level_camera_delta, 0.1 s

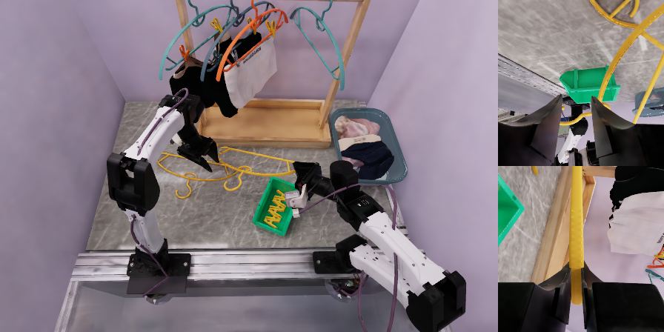R 156 738 448, -74 38 56, -26 -92 28, 10. L -120 774 482, 21 97 -9, 52 -4 85, 35. Camera 954, 1 85 52, 100 -1 0

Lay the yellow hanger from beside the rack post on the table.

R486502494515488494490 L539475498496502488501
